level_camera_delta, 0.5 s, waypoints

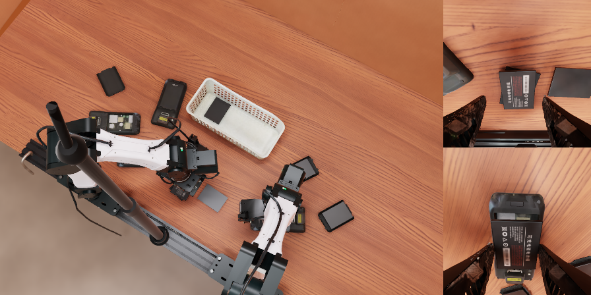R 145 1350 202, 1 100 -1, 0 1 100, 51. L -104 1346 304, 1 100 1, 85 -1 -53, 73. Camera 1394, 0 96 28, 100 0 0

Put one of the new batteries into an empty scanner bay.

R502506499500501500493 L499511498499499502499
